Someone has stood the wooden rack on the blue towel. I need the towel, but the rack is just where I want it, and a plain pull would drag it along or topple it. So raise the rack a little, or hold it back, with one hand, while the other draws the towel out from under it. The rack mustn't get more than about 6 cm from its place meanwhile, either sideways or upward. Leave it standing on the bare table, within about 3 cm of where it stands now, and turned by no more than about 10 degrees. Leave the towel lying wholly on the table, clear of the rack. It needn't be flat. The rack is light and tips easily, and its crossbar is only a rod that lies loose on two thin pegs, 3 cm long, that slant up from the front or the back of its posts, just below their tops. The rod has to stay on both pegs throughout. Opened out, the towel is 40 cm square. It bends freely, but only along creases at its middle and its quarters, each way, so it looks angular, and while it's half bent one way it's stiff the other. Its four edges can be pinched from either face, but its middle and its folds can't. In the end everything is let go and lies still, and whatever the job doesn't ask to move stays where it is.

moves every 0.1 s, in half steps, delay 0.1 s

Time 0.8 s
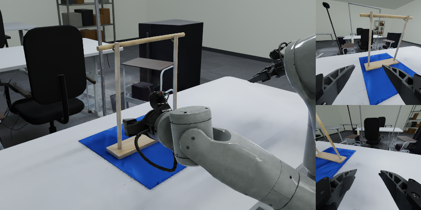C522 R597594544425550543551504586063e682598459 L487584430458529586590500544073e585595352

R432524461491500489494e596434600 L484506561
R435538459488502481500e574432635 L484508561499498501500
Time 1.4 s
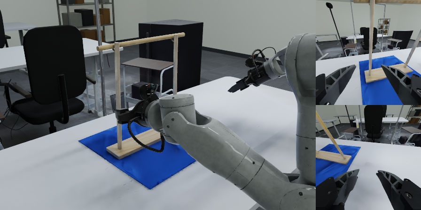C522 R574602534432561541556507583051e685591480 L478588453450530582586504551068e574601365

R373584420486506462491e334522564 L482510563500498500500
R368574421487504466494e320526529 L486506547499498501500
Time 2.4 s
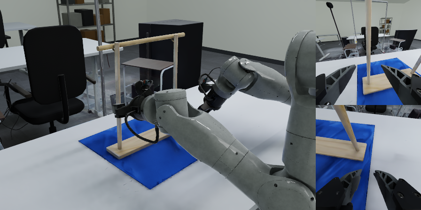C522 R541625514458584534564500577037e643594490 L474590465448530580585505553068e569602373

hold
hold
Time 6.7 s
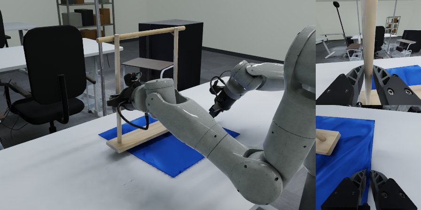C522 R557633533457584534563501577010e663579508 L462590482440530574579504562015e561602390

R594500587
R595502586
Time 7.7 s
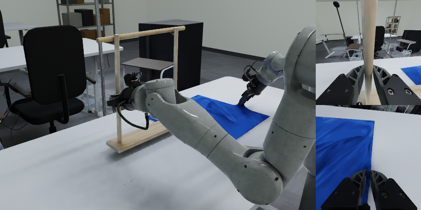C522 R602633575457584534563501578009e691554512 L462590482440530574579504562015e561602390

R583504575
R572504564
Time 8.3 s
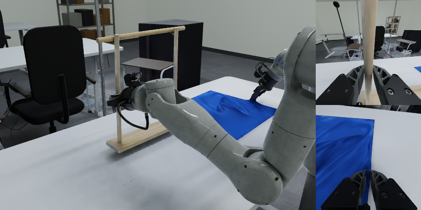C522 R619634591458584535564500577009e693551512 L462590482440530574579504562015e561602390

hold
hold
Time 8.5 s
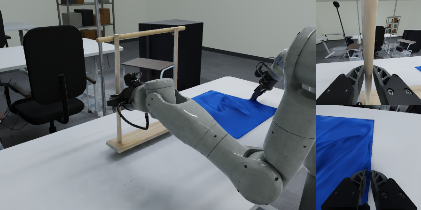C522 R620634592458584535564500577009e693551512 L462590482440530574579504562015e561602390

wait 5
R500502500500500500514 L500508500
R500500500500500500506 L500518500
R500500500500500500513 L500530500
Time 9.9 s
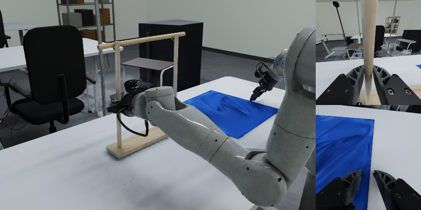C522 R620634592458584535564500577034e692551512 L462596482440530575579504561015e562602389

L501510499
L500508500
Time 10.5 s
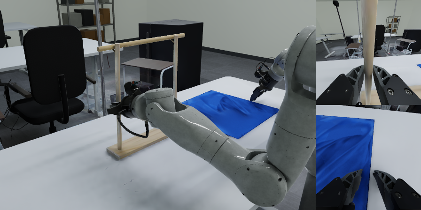C522 R620634592458584535564500577034e692551512 L462597482440530574579504562015e563602389

L500502500500500500535
L501502499500500500535
L501504499499500499528
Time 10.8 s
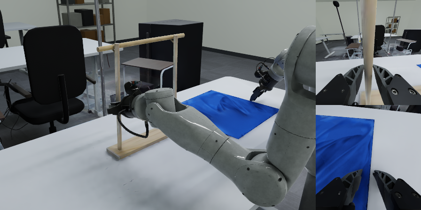C522 R620634592458584535564500577034e692551512 L462597482440530574579504562032e563603389

L501504499499500499508
hold
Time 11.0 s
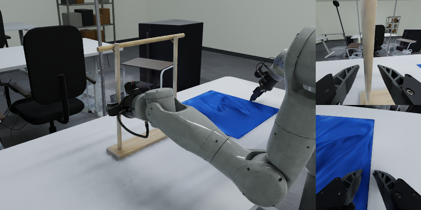C522 R620634592458584535564500577034e692551512 L462597482440530574579504562049e563603389

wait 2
R500488500503500503500 L508498488
R500478500506500505500 L515496478500504500500
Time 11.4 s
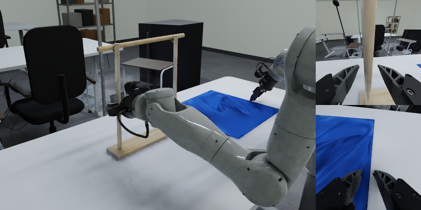C522 R620634592458584535564500577034e693551512 L463597481440530574579504561050e563603389

R503458503510500510500 L528494458500506500508
R503446503512500514500 L535492442499508501508
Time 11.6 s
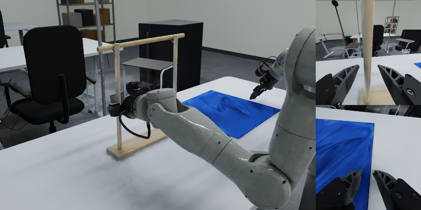C522 R619631592455581537564500577034e695549511 L465596479442530576580504560051e564603386

R506442503512500514500 L540490436499508501509
R506444500513500512500 L539490435499508501505
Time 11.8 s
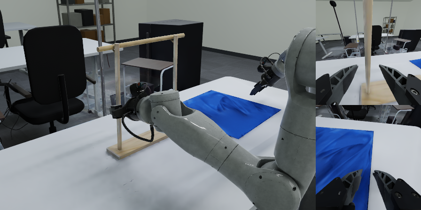C522 R619625592450577540564501577034e698545510 L469595473444530577582504557058e567603381

R506456500510500510500 L532492451500506500505
R504468498507500507500 L523494461500504500500
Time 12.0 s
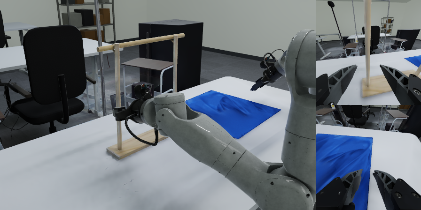C522 R619619592447573544564500577034e700540509 L473594467447530579584504555062e570603375

R503482500 L512498481
R503496500 L501500490
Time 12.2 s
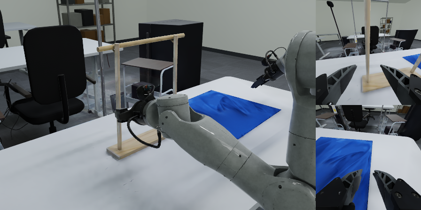C522 R619616592445570545564500577034e701538508 L475594464448530580584504554064e572603372

hold
hold
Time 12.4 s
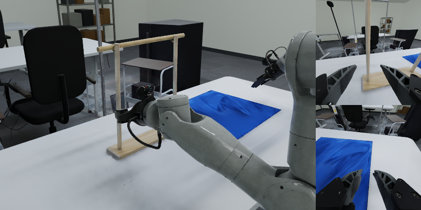C522 R619616592445570545564500577034e701538508 L475594464448530580584504554064e572603372

hold
hold
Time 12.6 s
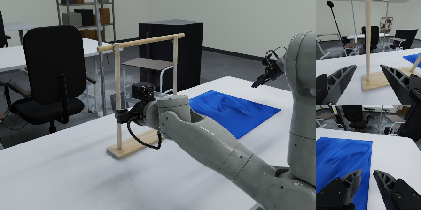C522 R619616592445570545564500577034e701538508 L475594464448530580584504554064e572603372

hold
hold
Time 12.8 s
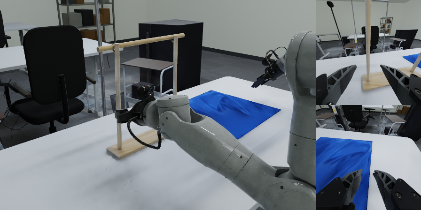C522 R619616592445570545564500577034e701538508 L475594464448530580584504554064e572603372

hold
hold
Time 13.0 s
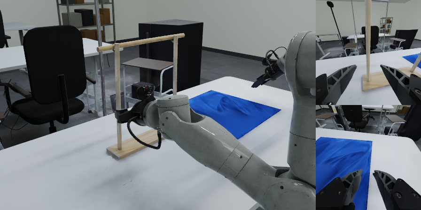C522 R619616592445570545564500577034e701538508 L475594464448530580584504554064e572603372

hold
hold
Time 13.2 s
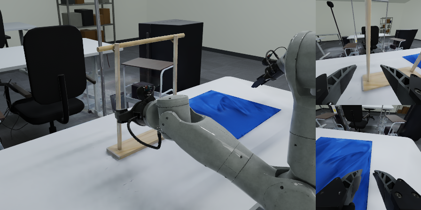C522 R619616592445570545564500577034e701538508 L475594464448530580584504553064e572603372

hold
hold
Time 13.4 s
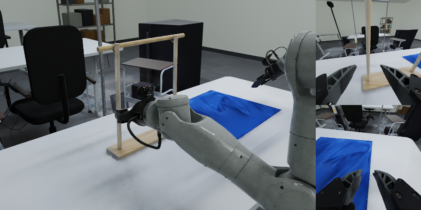C522 R619616592445570545564500577034e701538508 L475594464448530580584504553064e572603372

done
